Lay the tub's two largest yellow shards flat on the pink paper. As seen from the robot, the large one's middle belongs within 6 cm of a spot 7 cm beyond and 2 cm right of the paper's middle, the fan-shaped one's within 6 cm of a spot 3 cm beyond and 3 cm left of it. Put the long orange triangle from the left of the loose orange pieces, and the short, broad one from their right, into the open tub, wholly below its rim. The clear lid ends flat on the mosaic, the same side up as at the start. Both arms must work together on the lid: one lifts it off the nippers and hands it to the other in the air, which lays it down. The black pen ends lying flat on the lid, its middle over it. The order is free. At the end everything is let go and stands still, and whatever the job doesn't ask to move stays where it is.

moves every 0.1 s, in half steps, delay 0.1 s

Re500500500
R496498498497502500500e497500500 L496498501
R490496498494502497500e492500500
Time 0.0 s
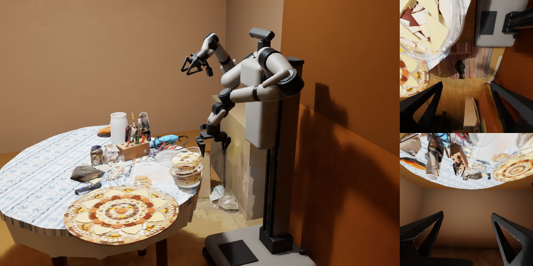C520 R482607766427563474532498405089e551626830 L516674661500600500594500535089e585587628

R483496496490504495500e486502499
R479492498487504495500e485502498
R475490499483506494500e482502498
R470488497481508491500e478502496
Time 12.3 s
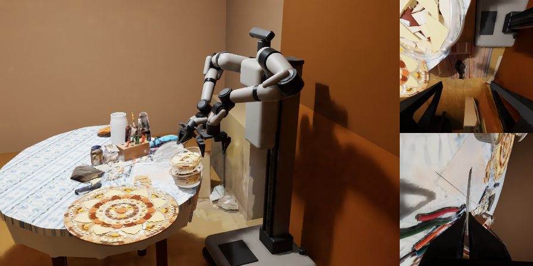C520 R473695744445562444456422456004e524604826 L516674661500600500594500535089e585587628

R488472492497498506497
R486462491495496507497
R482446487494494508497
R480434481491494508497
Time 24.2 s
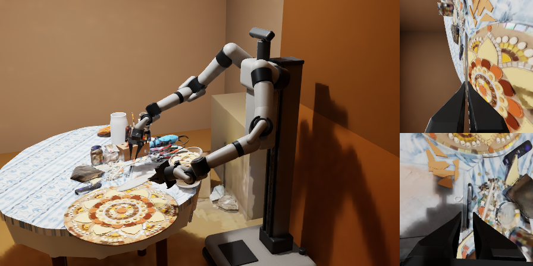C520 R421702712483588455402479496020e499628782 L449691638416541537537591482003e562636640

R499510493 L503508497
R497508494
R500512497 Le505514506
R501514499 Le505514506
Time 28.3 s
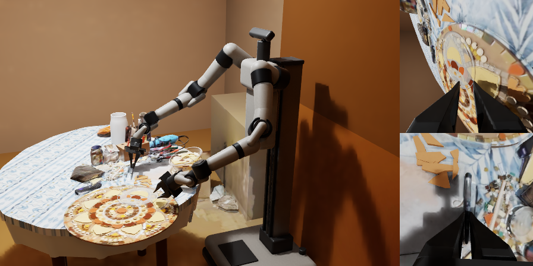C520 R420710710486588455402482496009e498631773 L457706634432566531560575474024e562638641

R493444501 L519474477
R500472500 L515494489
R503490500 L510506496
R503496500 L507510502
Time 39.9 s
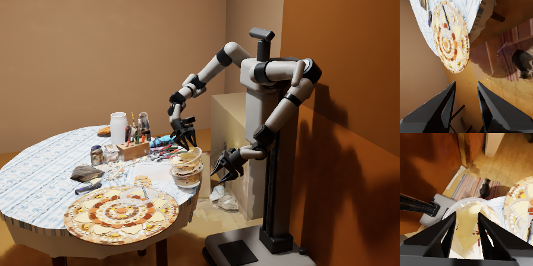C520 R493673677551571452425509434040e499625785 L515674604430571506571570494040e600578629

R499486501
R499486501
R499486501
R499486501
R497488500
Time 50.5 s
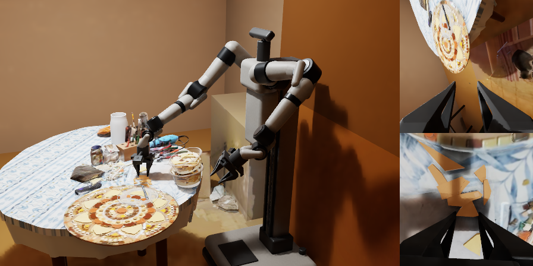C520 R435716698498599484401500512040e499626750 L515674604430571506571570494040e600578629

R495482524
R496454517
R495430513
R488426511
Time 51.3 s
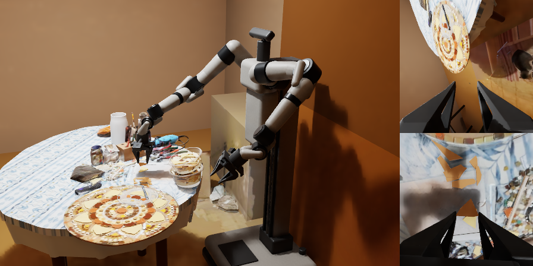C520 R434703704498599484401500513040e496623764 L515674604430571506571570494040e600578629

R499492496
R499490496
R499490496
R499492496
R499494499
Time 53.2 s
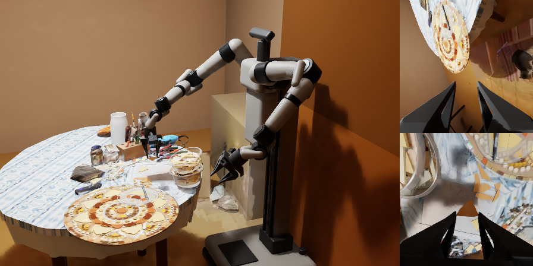C520 R448692696507598482404502472040e494616772 L515674604430571506571570494040e600578629

R542464478497460500490
R544466473497460500490
R544466473497460500490
R542468475497460500490
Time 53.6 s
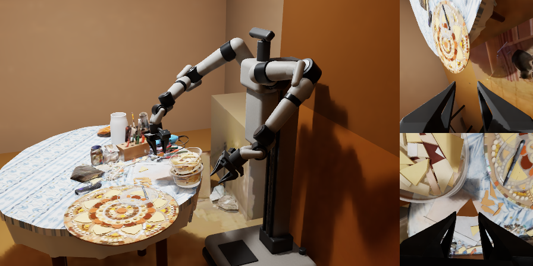C520 R458685691514597483415503447040e494611774 L515674604430571506571570494040e600578629

R542470475497458503490
R545474472497458503490
R548476472497460500490
R546476471497460500490
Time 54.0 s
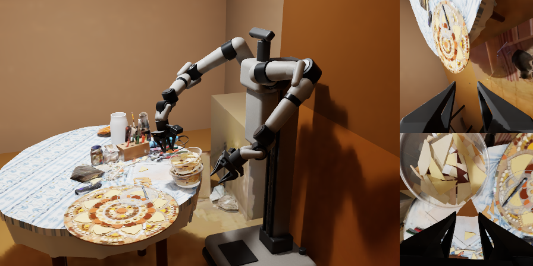C520 R467680686520597486434503425040e494608774 L515674604430571506571570494040e600578629

R551476467496458501490
R554478464496456501490
R554480467496458501490
R552482465496458501490
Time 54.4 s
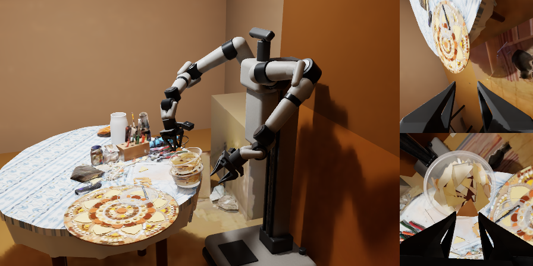C520 R478675681524596490457501410040e493607771 L515674604430571506571570494040e600578629

R552482465497458500490
R546496471497464500490e500486465
R536512477497472500490e501486469
R523536484497486500490
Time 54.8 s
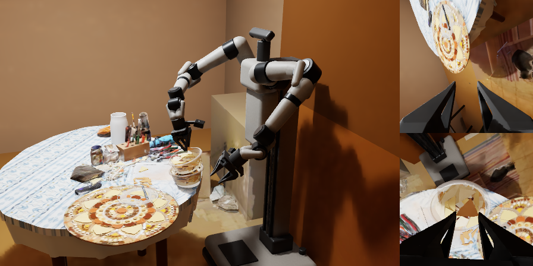C520 R488674675527596496484500401040e493607766 L515674604430571506571570494040e600578629

R513552488
R510550493
R510538496
R503522494
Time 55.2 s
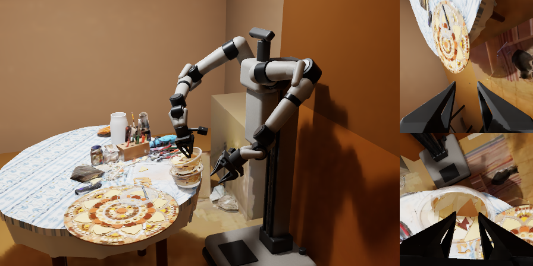C520 R491682675527596497487501401040e494609763 L515674604430571506571570494040e600578629

R503520492
R503516494497498500514
R502510496497498500510
R500504494497500500508
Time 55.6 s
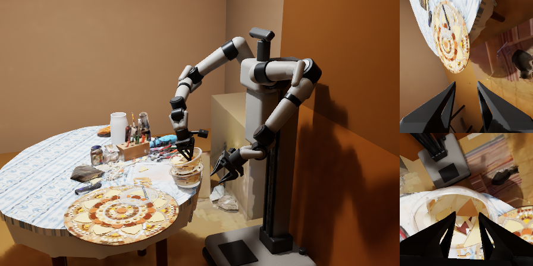C520 R491684675528596497487500401046e494610763 L515674604430571506571570494040e600578629

R499504496
R499504496e500494497
R500504494e500494497
R497482497499498501495
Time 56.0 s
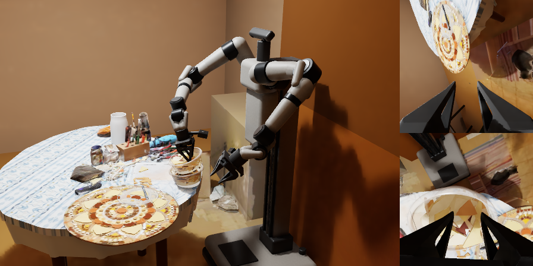C520 R491685675527596496487500401050e494610763 L515674604430571506571570494040e600578629

R493454493499498501495
R486438494500500503483
R479434498501502504487
R475454499504510516494
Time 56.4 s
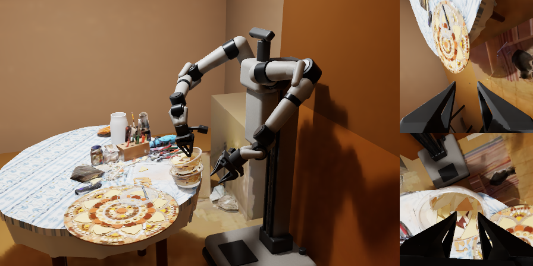C520 R491677673527596496488499401034e494606762 L515674604430571506571570494040e600578629

R475472496506518527500
R478486493506518533500
R478492491506518533500
R479504489505512523500e505474476
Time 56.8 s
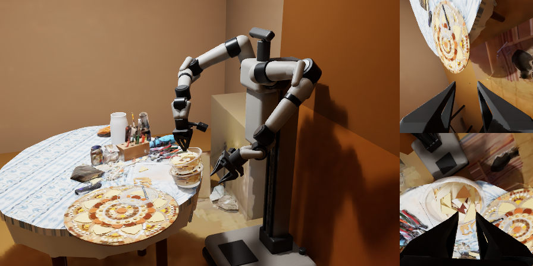C520 R485673673509600498476500403031e494600762 L515674604430571506571570494040e600578629

R491512487501504513500e504488478
R489514494501502507500
R492514500
R491516502
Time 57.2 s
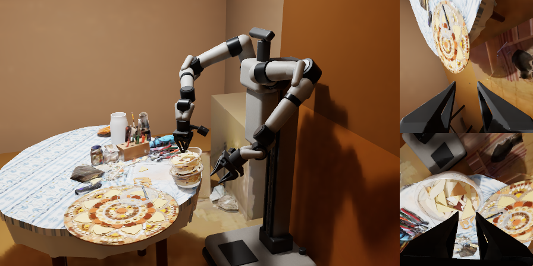C520 R484674671501600499473500404031e494598759 L515674604430571506571570494040e600578629

R497516500
R500518500
R497518500
R497518500
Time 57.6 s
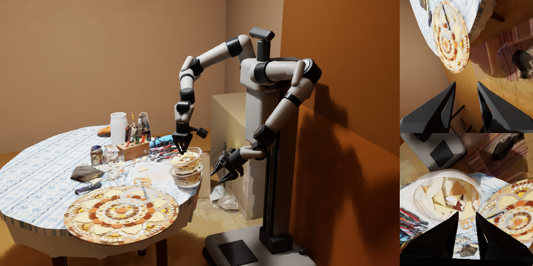C520 R484676671501600499473500404031e494599758 L515674604430571506571570494040e600578629

R499514501
R499508501
R499504501
R497504500
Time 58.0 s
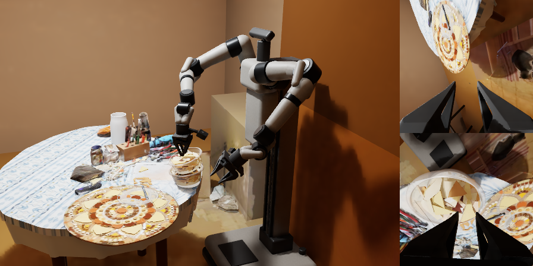C520 R484678671501600499473500404031e494599758 L515674604430571506571570494040e600578629

R497504500
R497504500
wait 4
R497518500501502501500
R494534500504504504500
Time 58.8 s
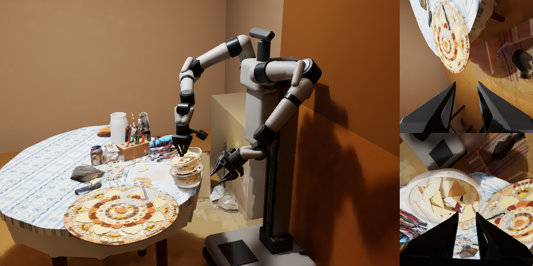C520 R483679671500600499472499404031e494600757 L515674604430571506571570494040e600578629

R499536501504502502500
R503526497503500500500
R499516496
R501516499
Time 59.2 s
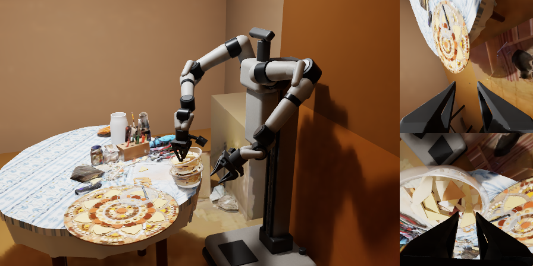C520 R482685671498600502471501404031e495602755 L515674604430571506571570494040e600578629

R503514500
R503514500
R501510499
R501506499
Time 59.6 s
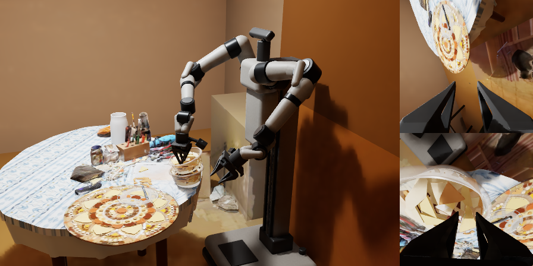C520 R482687671498600502470501404031e495604754 L515674604430571506571570494040e600578629

R503504500500500500477
R503504500500500500477
R503504500499500499488
R503504500499500499489
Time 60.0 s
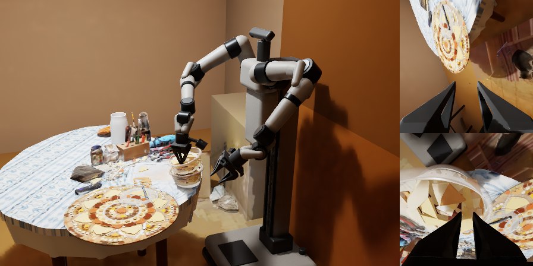C520 R482687671498600502471501404020e495604754 L515674604430571506571570494040e600578629

R503502500499500499489
R503502500500500500489
R503492500
R503482503
R503458506
R500434508
R493430510
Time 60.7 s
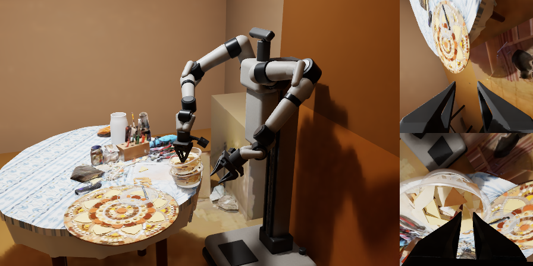C520 R484684671499600501472501404020e495602755 L515674604430571506571570494040e600578629

R490436507
R495462507
R496480504
R497490503
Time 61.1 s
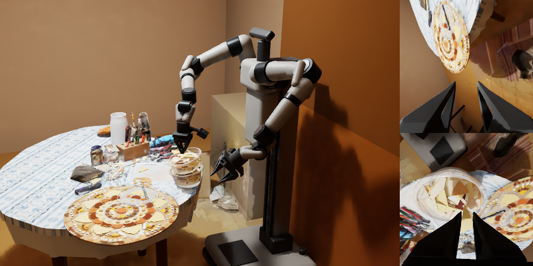C520 R483676672498600501472500404020e494597758 L515674604430571506571570494040e600578629

R497490503
R497490503
R497490503
R497492500
R497494500
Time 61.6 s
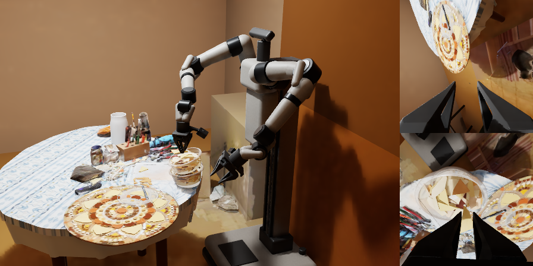C520 R483675672498600502471501404020e494597758 L515674604430571506571570494040e600578629

hold
hold
hold
hold
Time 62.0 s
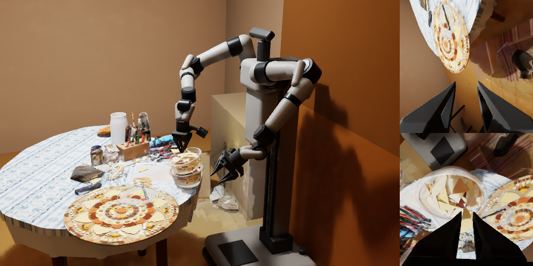C520 R483675672498600502471501404020e494597758 L515674604430571506571570494040e600578629

hold
R493502510500494500490
R487504518500486500490
R467510535499476501490
R454514548498470504490
R443516556497468506490
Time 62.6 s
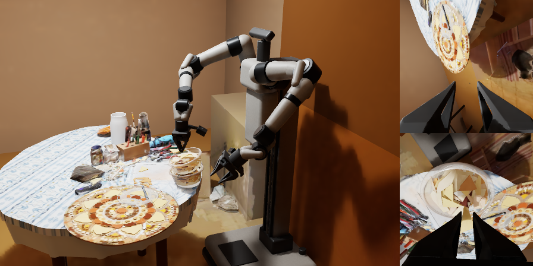C520 R481675677499600501484501401020e494596762 L515674604430571506571570494040e600578629

R441518560498466504490
R460512537498480504490
R462514535498480504490
R460518542497468503490
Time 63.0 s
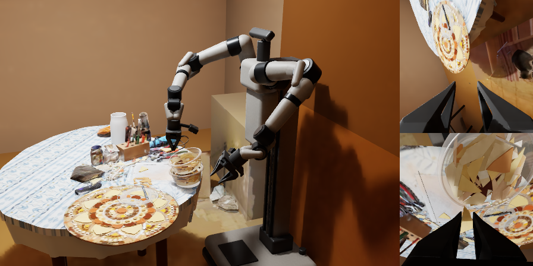C520 R472678687496600500504501400020e494595769 L515674604430571506571570494040e600578629

R469514534499478501490
R462522541500482503490
R464532541499468501490
R464544547499462501490
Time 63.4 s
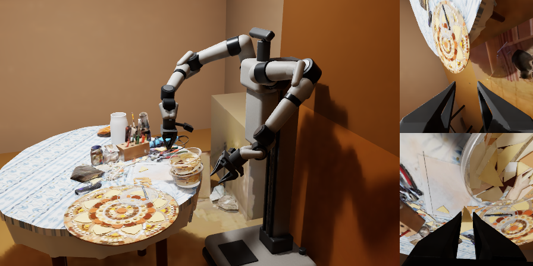C520 R465680694494600498524500403020e494595771 L515674604430571506571570494040e600578629

R463552548499464501490
R474560540497464500490 L487502512503496497500
R474566537500464500490 L474506524506492495500
R495546518500476497490 L476504525506494497500
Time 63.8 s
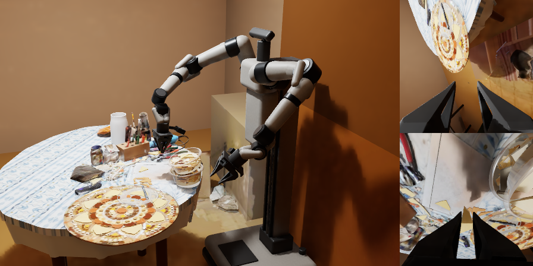C520 R456689703492600496548500412020e493599771 L515674604431572505572569496040e600579629

R501540510499482499490 L467506535509492495500
R495542510497476500490 L456508541509486489500
R492548518499474499490 L445506556512486492500
R498552518502482496490 L447508554513486491496
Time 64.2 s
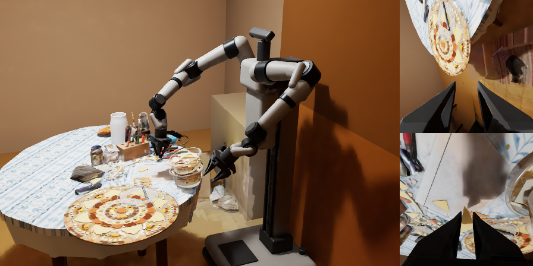C520 R453697706492599494562500421020e493604769 L508676611435576503576565506040e599581629

R502548509500488497490 L448508550512484489500
R504546504499490499490e503536492 L443506556513484491500
R507532502500494497490 L459500538510492496500
R508534506 L459500535509490495500
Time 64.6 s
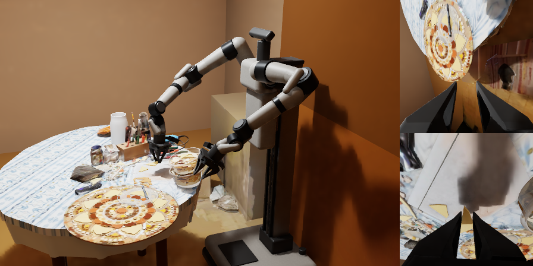C520 R452704709492599493568500427020e494610767 L498679621440580503579558520036e597587627

R508540500 L455506539509484489500
R510548499 L437502561514486492500
R510534499 L457500548511494498500
R507522496 L463504537509490495500
